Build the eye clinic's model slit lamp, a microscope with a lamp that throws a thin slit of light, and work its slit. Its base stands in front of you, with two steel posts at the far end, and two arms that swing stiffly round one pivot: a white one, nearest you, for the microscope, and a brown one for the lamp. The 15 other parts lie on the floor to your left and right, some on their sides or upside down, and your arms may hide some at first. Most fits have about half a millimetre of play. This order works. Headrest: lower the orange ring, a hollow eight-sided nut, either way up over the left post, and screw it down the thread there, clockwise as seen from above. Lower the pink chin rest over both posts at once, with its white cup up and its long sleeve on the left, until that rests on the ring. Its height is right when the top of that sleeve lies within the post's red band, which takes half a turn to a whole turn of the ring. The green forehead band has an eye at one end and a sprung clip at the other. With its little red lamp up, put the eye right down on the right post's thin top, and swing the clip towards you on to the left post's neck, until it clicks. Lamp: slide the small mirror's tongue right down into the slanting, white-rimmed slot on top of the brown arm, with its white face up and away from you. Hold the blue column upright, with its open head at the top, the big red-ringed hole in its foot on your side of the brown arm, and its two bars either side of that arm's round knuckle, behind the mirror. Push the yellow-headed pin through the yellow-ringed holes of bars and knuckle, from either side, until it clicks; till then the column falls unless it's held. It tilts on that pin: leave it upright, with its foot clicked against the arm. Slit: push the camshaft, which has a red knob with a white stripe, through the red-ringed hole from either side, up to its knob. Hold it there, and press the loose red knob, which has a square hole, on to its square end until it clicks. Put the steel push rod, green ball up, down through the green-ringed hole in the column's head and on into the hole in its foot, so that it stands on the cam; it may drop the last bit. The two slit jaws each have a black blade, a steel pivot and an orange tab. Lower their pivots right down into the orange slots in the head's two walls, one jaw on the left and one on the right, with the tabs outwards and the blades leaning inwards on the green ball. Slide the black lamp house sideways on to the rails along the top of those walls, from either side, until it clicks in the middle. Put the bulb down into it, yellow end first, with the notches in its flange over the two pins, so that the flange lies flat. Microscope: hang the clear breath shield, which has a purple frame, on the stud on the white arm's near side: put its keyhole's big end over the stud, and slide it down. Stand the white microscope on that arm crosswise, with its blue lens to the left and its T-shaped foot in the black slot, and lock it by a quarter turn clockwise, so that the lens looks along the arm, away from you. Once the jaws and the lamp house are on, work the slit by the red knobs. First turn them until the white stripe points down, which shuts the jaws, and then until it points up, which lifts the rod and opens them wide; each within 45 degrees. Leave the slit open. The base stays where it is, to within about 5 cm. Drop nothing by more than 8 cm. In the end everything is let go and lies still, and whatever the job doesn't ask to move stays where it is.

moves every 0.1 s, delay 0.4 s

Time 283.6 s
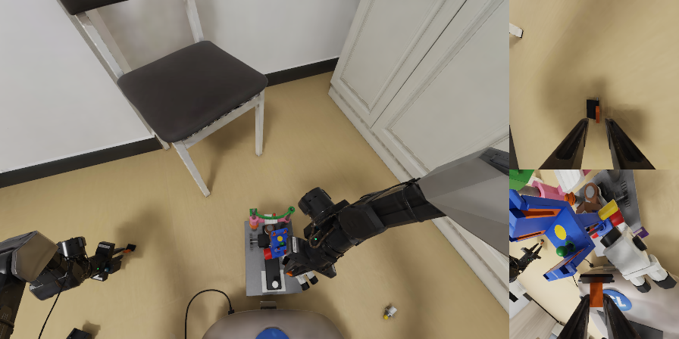C559 R516632257450579464586540468015 L370698276507591542484542411022

L501500501500499500478
L501500501500499500478
L501500501500500500491
hold
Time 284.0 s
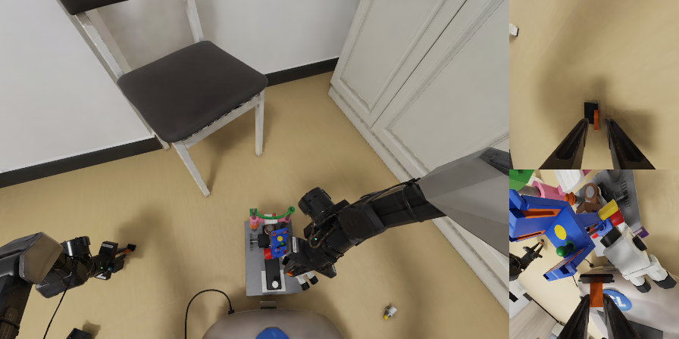C559 R516632257450579464586540468015 L371701276507591542484542411022

hold
hold
L499491504501500500496
L496481508503501501496
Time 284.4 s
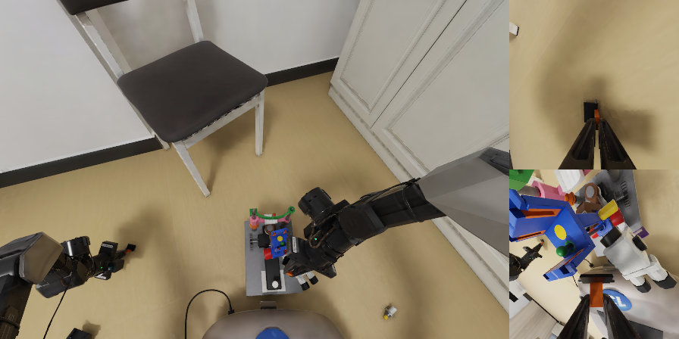C559 R516632257450579464586540468015 L371701276507591541484542411004

L497472503501500501496
L496464504
L495473505
L494485506
L496494504
L497498501
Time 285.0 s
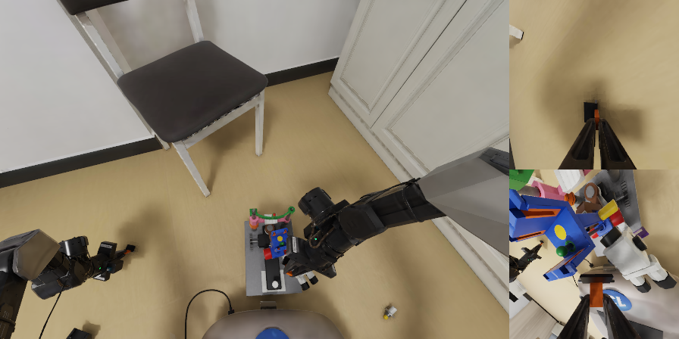C559 R516632257450579464586540468015 L372696275508591540485541410005

L497499500
L497499500
L498499499
L498499499
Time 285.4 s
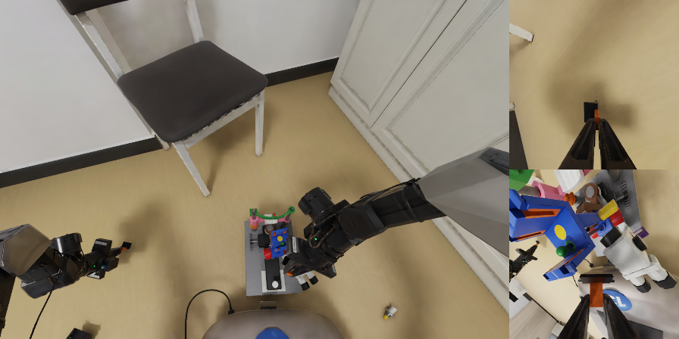C559 R516632257450579464586540468015 L371691277507591542484542411005

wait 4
R507491505502497500490 L502488502500501499496
R513481509504494499490 L505476504
R509479509505492500490 L515473513502504498496
R503481508507491501490 L525477521504507497496
R501485503506490500490 L532482521504509497496
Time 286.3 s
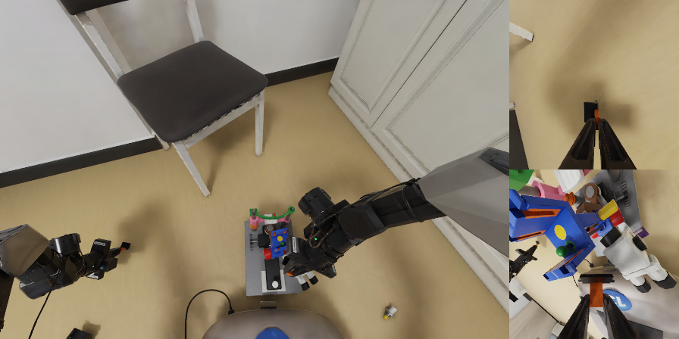C559 R517632256450579463586540469015 L371691276507591542484542411005

R500489501504493500490 L527489515503507497496
R499489502504492501490 L526488514503506497496
R502489501505489501490 L530486514504507497496
R502488502506489501490 L534484515504508497496
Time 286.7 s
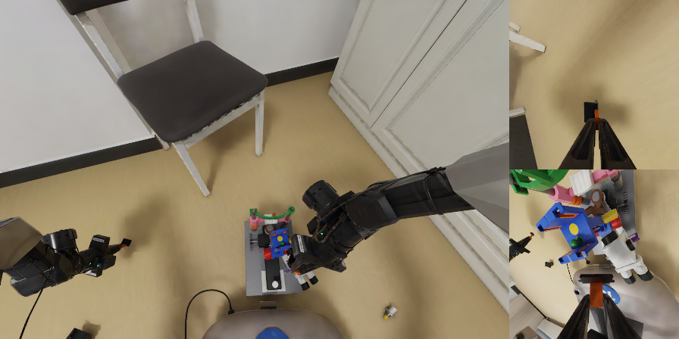C559 R520626257456581462590540482015 L377683279512590543481544412005

R501489503506489501490 L538483516505509496496
R500491503506489501490 L537482515505509496496
R500492504507489501490 L536483513504509496496
R500493504507489501490 L537482512504509496496
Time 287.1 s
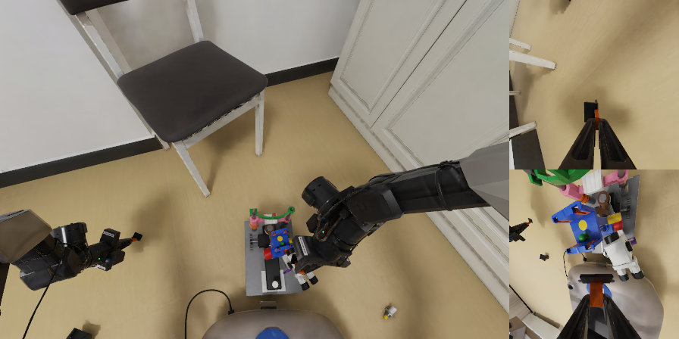C559 R522623257461583460591541497015 L387679284520587545475549416005

R499494504506489501490 L537482511505509496496
R499495504506489501490 L537482511505509496496
R499497504506489501490 L537481509505509495496
R499498503505489501490 L537480507505509495496
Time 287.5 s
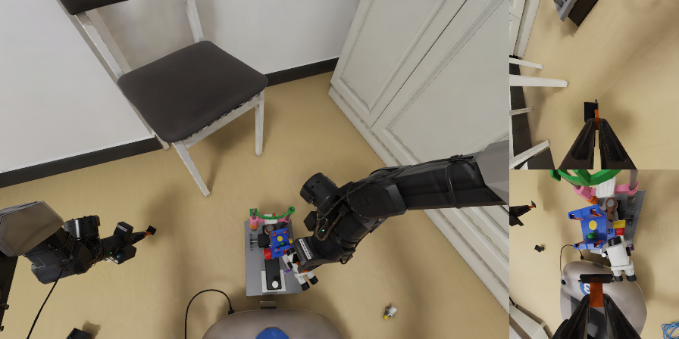C559 R523620258467586462590541515015 L401673288530583546469554422005

R499499503505489500490 L537481506505509496496
R499499503506489500490 L537480505504509496496
R498499503506489501490 L538479504504509495496
R498499504505489501490 L537478504505509495496
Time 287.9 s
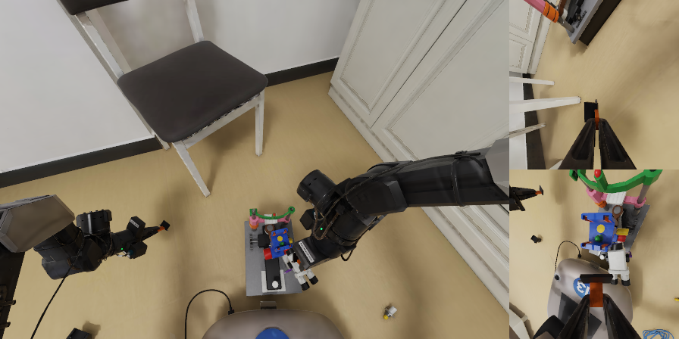C559 R524619259472589463586540532015 L415667291541578547464561430005

R498498505505489500490 L536478502505509495496
R498499505506489500490 L536478500505509495496
R498499505506488501490 L536478500505509495496
R498499505505488501490 L536477499505509495496
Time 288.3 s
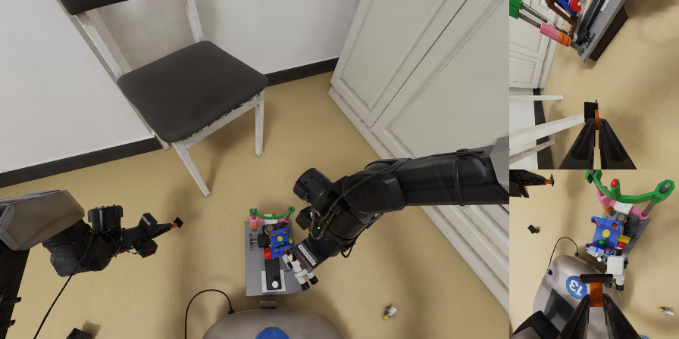C559 R524619260477591467579538548015 L428660292551573545460567437005

R498498506505489500490 L535476497505508495496
R498499505505489500490 L535476496505508495496
R497499505505489500490 L534476494505509494496
R497499505505488500490 L534475493505509494496
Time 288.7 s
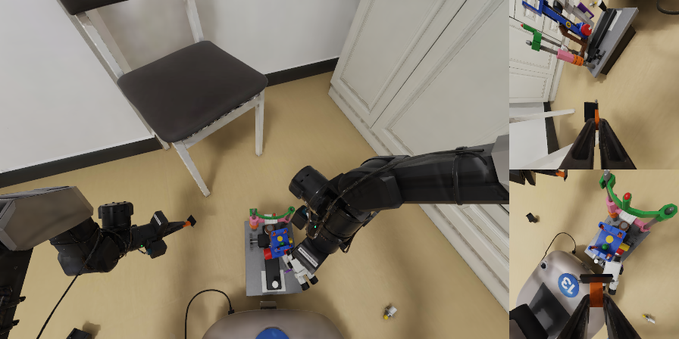C559 R524618263482594470570534563015 L442653291561567543458573446005

R497499506506488500490 L533475493504509495496
R497499506505489500490 L533474491505509494496
R497499506505489500490 L532472491505509494496
R497499506505489500490 L531474489504508494496
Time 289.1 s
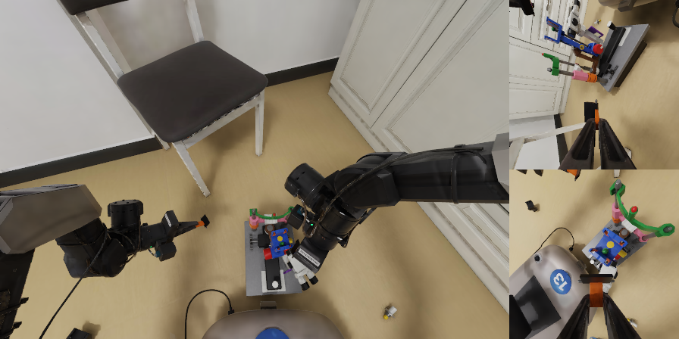C559 R524618265487596474558529576015 L454644289570559540458579456005

R497499505505488500490 L530472488505508494496
R497498505505488500490 L529472486505509494496
R498498506504489499490 L528472486505509494496
R498498506504489499490 L527471486505509494496
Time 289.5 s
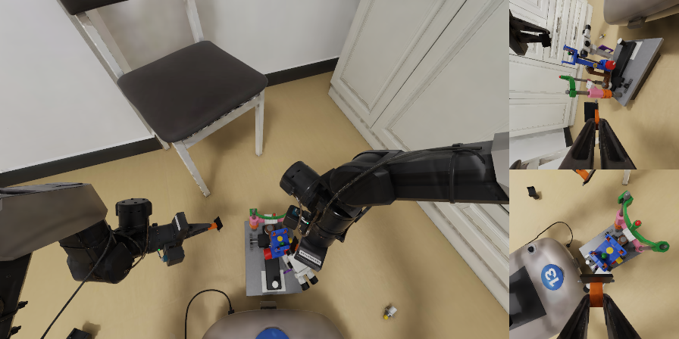C559 R524617267491597479545523586015 L466635285579552534459584465005

R497499506505488499490 L526471484505509493496
R497499505505488499490 L526471483505508493496
R496499506504488499490 L524471482505508494496
R496498507504487499490 L523471480504509494496
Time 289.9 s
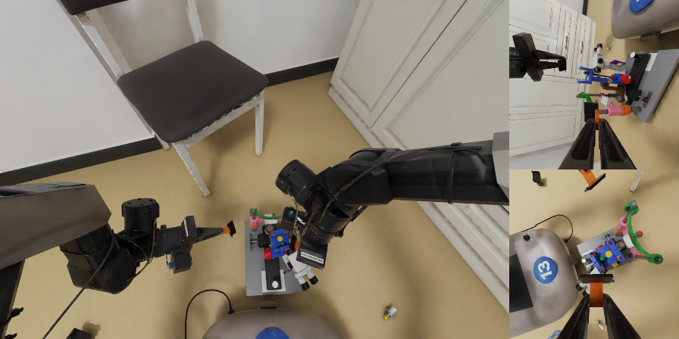C559 R524617270495599484530517594015 L477626280586544527463589475005

R497499506504489499490 L519473483504508494496
R497499506505487498490 L512483491503504496496
R497499508506484497490 L505493498
R495499509505483497490 L502498500
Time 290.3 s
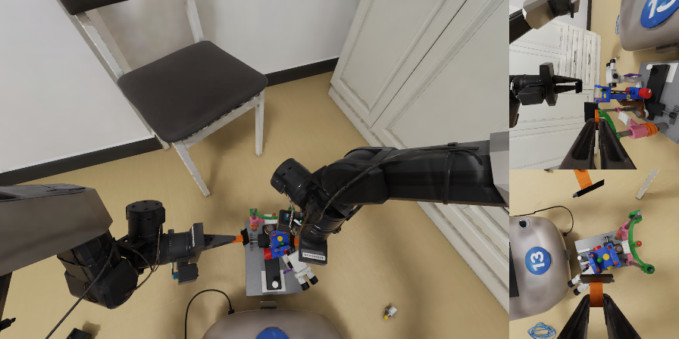C559 R524616272499599490513510599015 L486616273592535519468593484005

R496500508505483497490
R497507507504489498490
R498512504502495499490
R500513503
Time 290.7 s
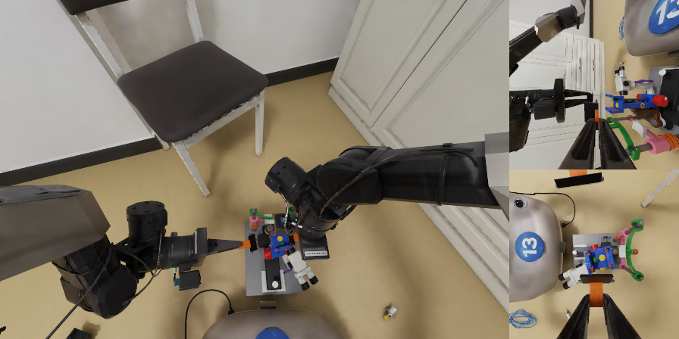C559 R524616275504600497493504600015 L489611270594530516471595489005

R501512502501499499490
R501510502
R502508502501499499490
R502508502
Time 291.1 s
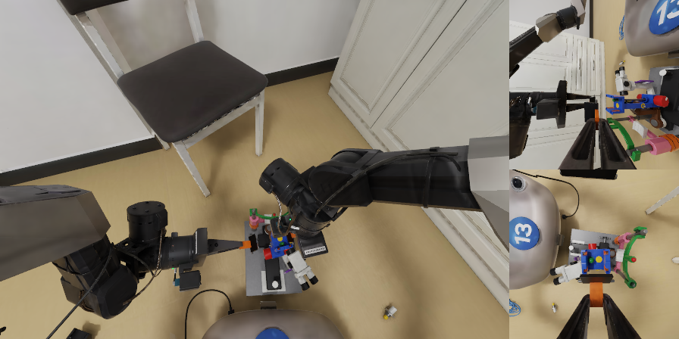C559 R522618277506600502479500598015 L490611270594530516471595489005

R501509500
R500509500500499500490
R500506500
R501503501
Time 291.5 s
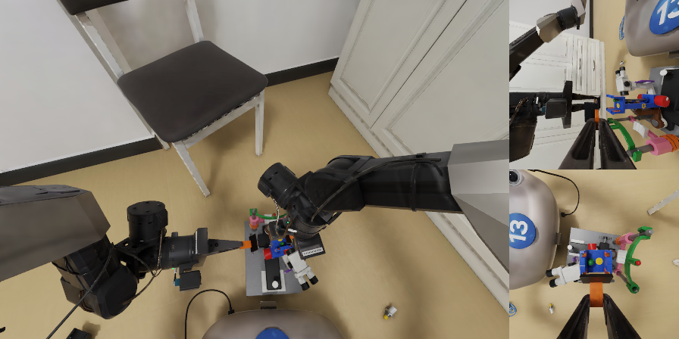C559 R522621278506600503477499597015 L490610270594530516472595489005

hold
hold
hold
hold
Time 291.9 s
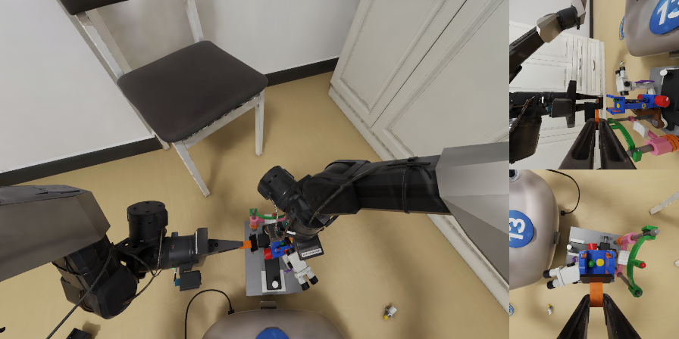C559 R522623277506600503476499597015 L490610270594530516472595489005

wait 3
R500503500
R501506500499501501490
R501507499
R502506500
R500505500
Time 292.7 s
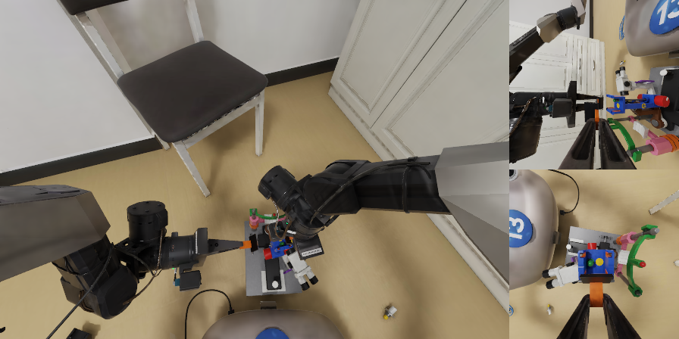C559 R522623278506600503476499597015 L490610270594530516472595489005

R500506500
R500506500
R500505500
R500503500
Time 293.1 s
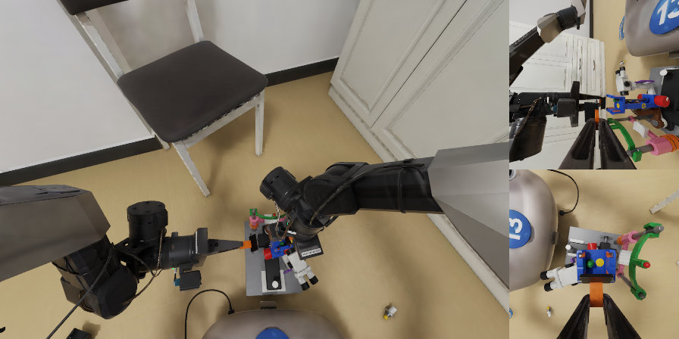C559 R522625278505600502477499597015 L490610270594530516472595489005

hold
hold
hold
R500502501
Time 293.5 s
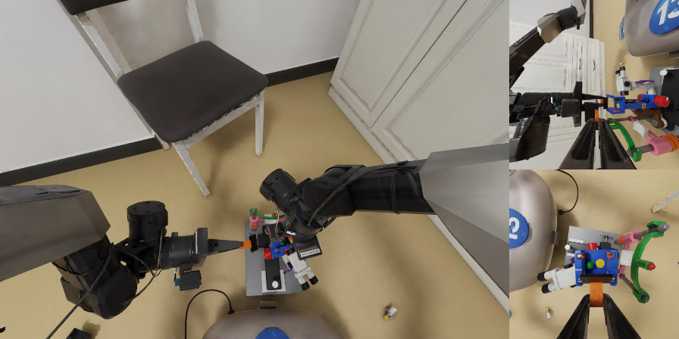C559 R522627278506600502477499597015 L490610270594530516472595489005

R499505502
R500508501
R500508499
R500508499
R500508499
R500508500
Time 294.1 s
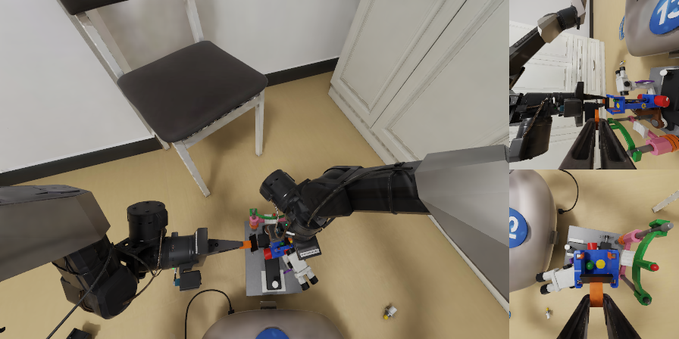C559 R522628278506600502477500597015 L490610270594530516472595489005

R501507500
R501504500
hold
hold
